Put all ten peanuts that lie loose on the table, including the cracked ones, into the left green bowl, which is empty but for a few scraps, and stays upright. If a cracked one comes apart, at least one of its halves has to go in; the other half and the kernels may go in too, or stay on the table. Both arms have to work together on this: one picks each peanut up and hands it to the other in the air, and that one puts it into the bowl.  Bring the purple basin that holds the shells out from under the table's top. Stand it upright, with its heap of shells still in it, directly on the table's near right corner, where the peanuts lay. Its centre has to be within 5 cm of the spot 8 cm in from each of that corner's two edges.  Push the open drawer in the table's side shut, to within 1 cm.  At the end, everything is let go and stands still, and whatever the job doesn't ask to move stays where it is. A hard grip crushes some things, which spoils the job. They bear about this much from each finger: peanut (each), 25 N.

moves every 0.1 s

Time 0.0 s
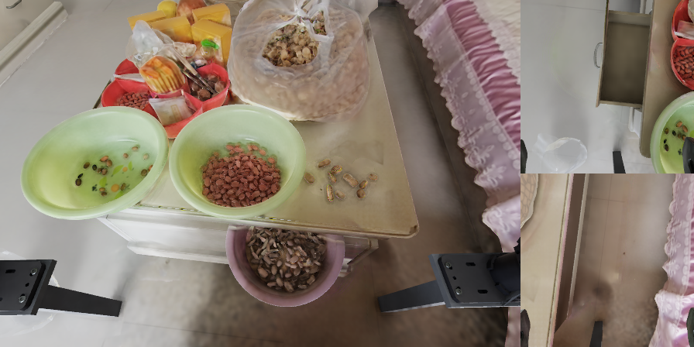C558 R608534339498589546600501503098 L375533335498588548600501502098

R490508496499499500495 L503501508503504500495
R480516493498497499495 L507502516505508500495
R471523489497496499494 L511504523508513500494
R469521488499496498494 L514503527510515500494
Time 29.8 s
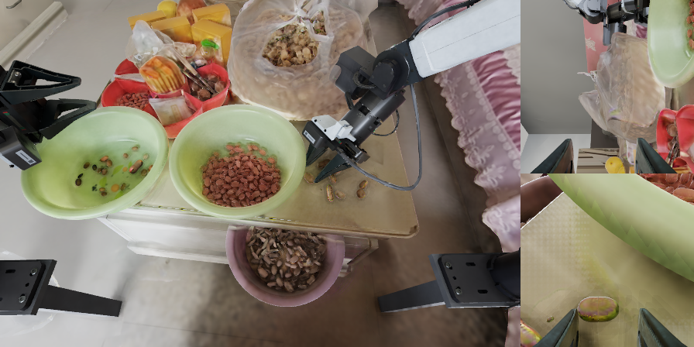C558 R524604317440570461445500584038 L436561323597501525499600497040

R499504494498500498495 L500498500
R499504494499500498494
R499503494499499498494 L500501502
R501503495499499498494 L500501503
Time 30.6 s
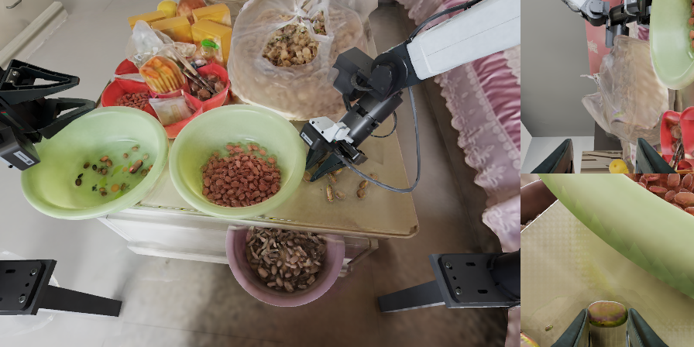C558 R523604316440570461445500584024 L436561323597500524500600499040

R503502497
R503502497
R503495498
R504488498
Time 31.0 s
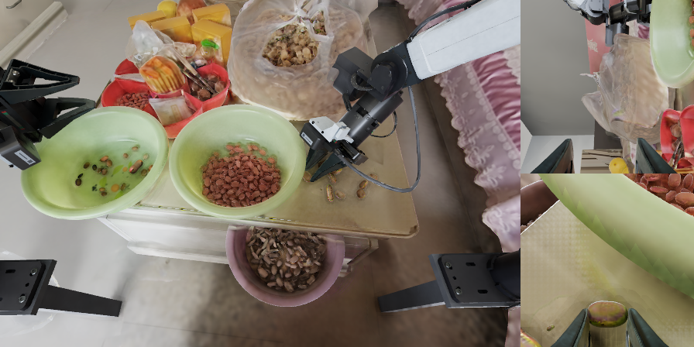C558 R523604316441570460445501583024 L436561323597500525500600499040

R505481499
R504477501
R503474504
R501473507504500503500
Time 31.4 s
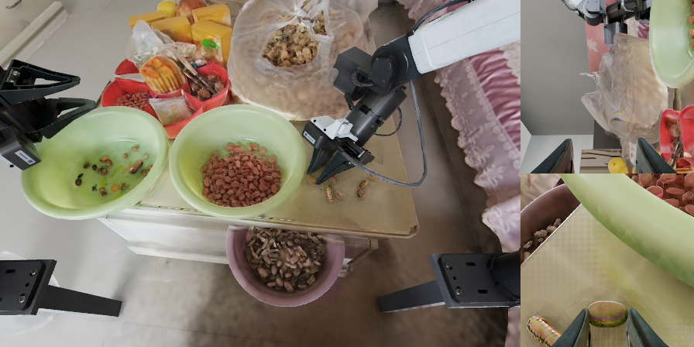C558 R525602313444570455445510583024 L436561323597501525500600498040

R499472511507500504500
R497471514508500506500
R494470518510500507500
R492469521512500508500
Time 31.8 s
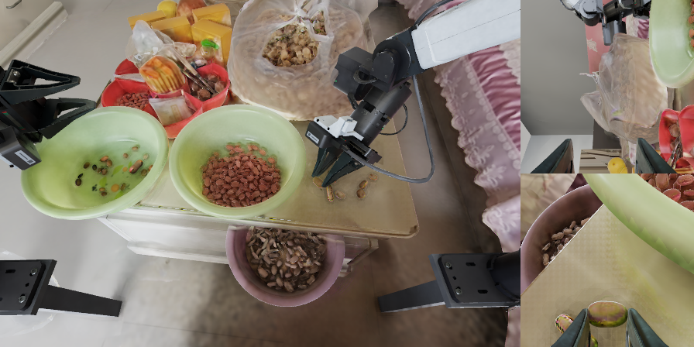C558 R527600311447570451445515582024 L436561323597501525500600498040

R492469522513500509500
R492471521513501509500
R492474521512501509500
R491477522512501509500
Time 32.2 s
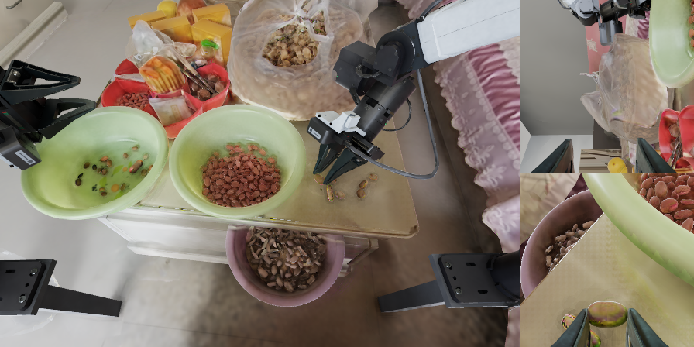C558 R527597311447570451444515582024 L436561323597501525500600498040

R491479522512501508500
R491479523512501509500
R491479523513501509500
R492481520511501508500
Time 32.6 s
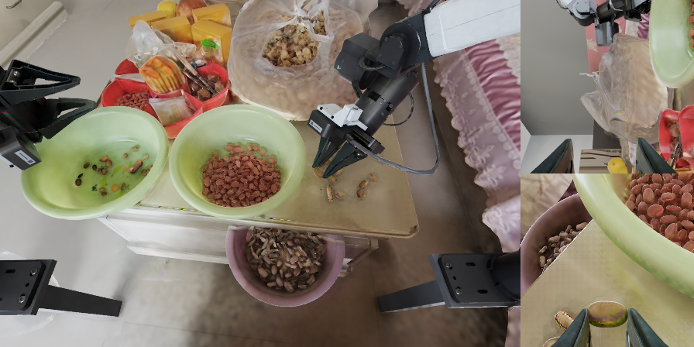C558 R526594313444570455445509583024 L436561323597501525500600498040

R493487514509500506500
R496495508505500503500
R498501503
R500502501
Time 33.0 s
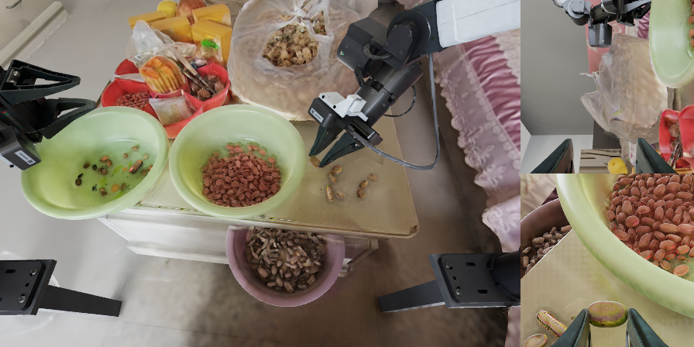C558 R525591316441570460444501583024 L436561323597501525500600498040

R501502500
R501502499
R501502499
R501502499
R501502498
R501502498
R501502498
R501502498
R500488500498500501500
R498475501
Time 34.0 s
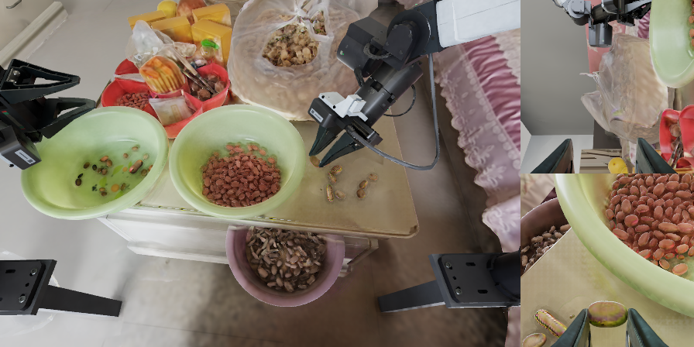C558 R525591317441570460445502583024 L436561323597501525500600498040

R489463504497502504500
R480454507497503508500
R475452505495504510500
R468456504493504511500
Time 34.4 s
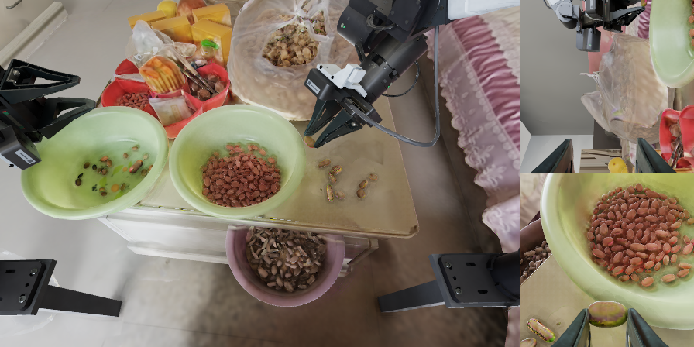C558 R520581321437567462448499585024 L436561323597501525500600498040

R462460502491504512500
R456463502491504513500
R453470503491504513500
R450476506490505513500
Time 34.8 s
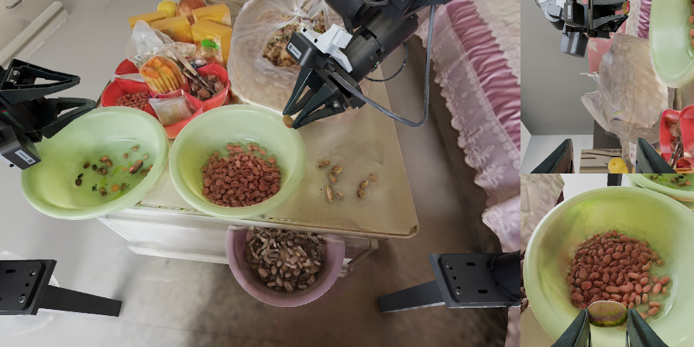C558 R509571322429559462452497587024 L436561323597501525500600498040

R448480507490505513500
R447481508491505514500
R445480509492505515500
R444479510492504516500
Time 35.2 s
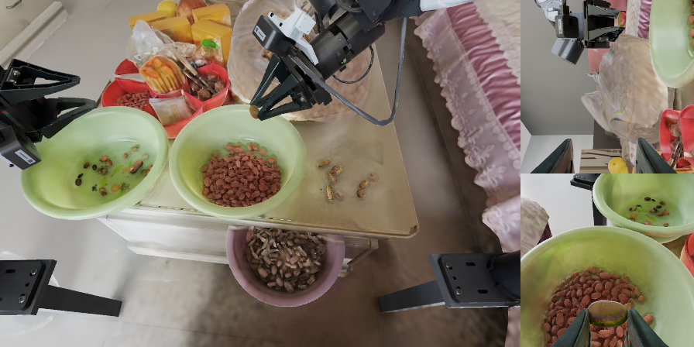C558 R498568323422551463457499590024 L436561323597501525500600498040

R457482508494503513500
R457483507495503513500
R455483506495503514500
R447484506495503516500
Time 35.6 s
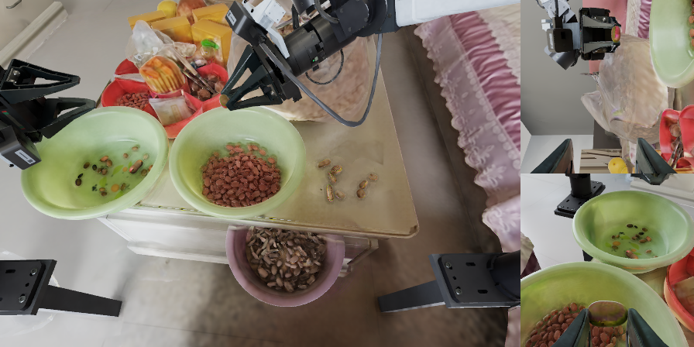C558 R484565326415540465462500593024 L436561323597501525500600498040

R458488504496501512500
R458485505496502514500
R455481506496503515500
R447481506496504518500
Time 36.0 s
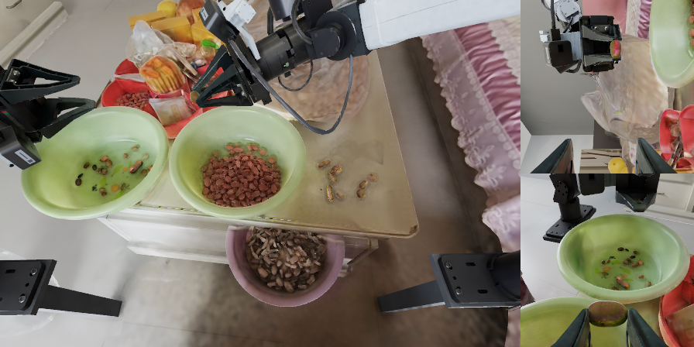C558 R473564327411529466466503594024 L436561323597501525500600498040

R458485503498503514500
R458487503498505514500
R456484504498506516500
R448483505497507518500
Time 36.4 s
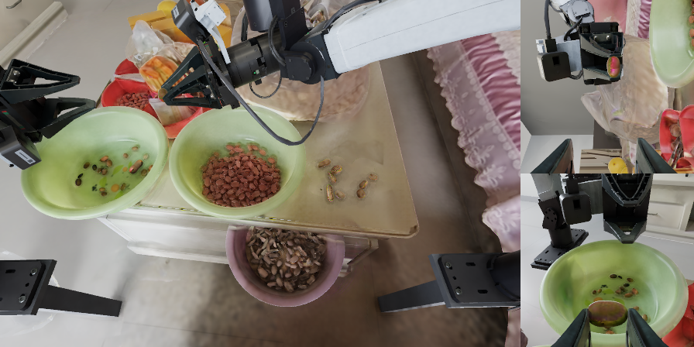C558 R461563327407518469469503595024 L436561323597501525500600498040

R459488502498506514500
R462488500498506513500
R465485500499506512500
R463484501500505513500
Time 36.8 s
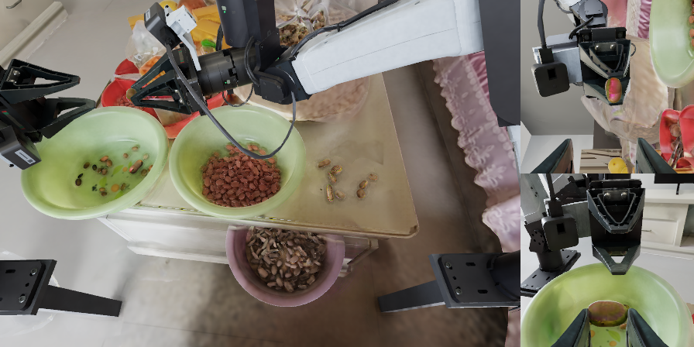C558 R450562326405509472472504596024 L436561323597501525500600498040

R471490499500504510500
R477494499500503507500 L505500501
R480496500500503505500 L509500502
R483494501501502505500 L508500503
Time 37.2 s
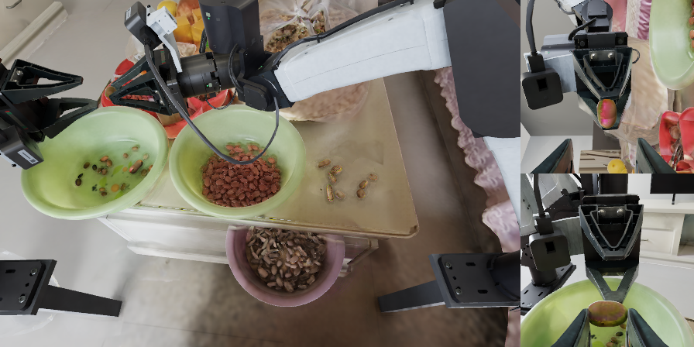C558 R445561325404505473474504596024 L437561323597501524500600498040

R487496500501502504500 L509500504
R491500499501501503500 L509499504
R492501500501501503500 L510498504
R492501500501501503500 L509498504
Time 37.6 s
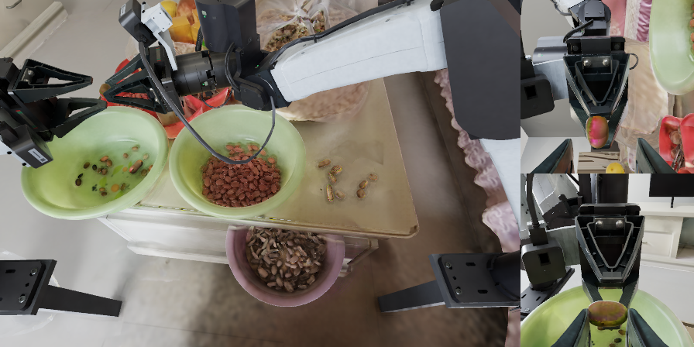C558 R443560325404504474474503596024 L440561324597501524500600497040

R492501500501501503500 L509498505
R494501499 L509499504
R497499499 L507498504
R499496500 L504498503
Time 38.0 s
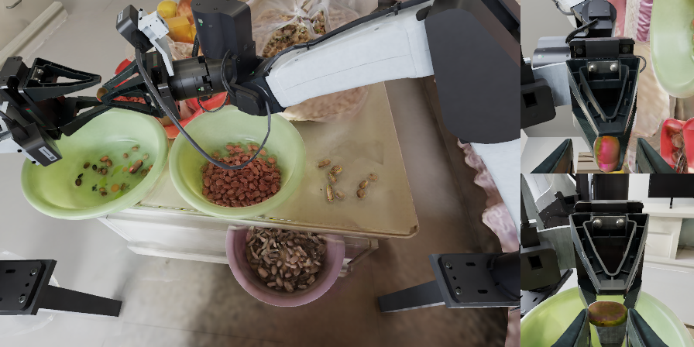C558 R442561325403503474474503597024 L443561325597501524499600497040

R500495501 L502498502
R500497501 L501498501
L502498501
L501498500
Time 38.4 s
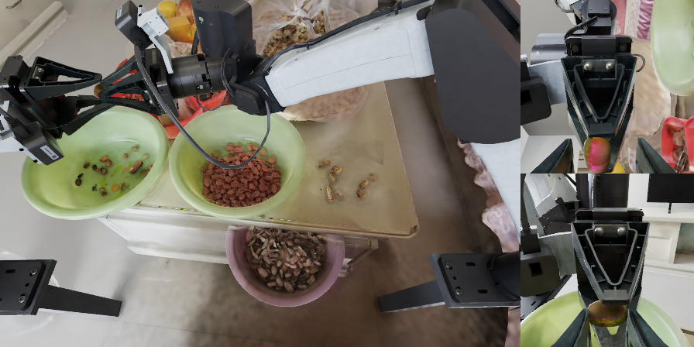C558 R442560325403502475475502597024 L443561325597501525499600498040

L501499500
hold
hold
hold
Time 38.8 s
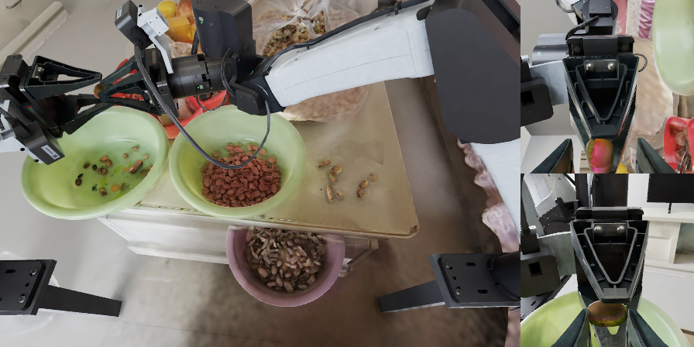C558 R442560325403502475475502597024 L443561325597501525500600499040

hold
L498499498500500500495
L496498496500500500495
L495498496500500500495
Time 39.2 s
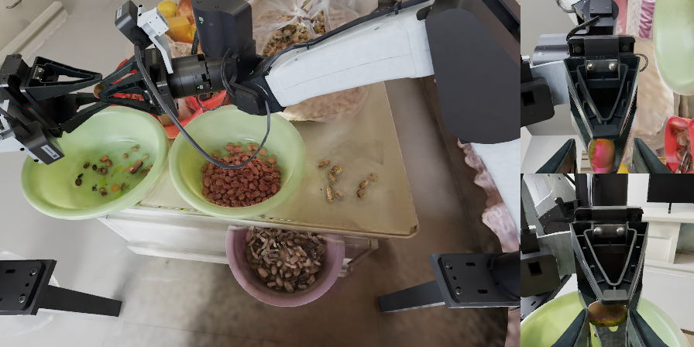C558 R442560325403502475475502597024 L443560325597500525500600500036

L496499496
L496502496
L496503497498500501495
L497503497498500501495
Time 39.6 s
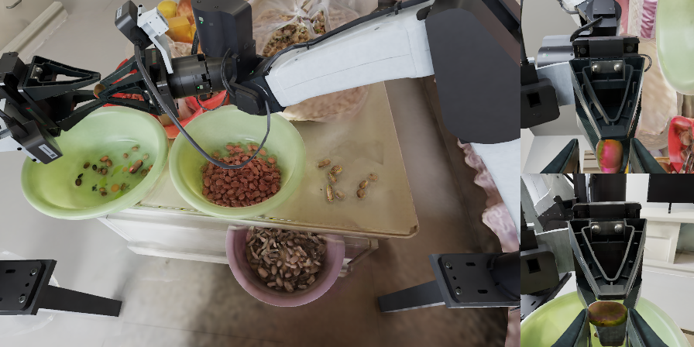C558 R442560325403502475475502597024 L443559325597500525500600500031

L497503497498500501494
L497503497499500500494
L498504498499500500494
L499503498499500500494
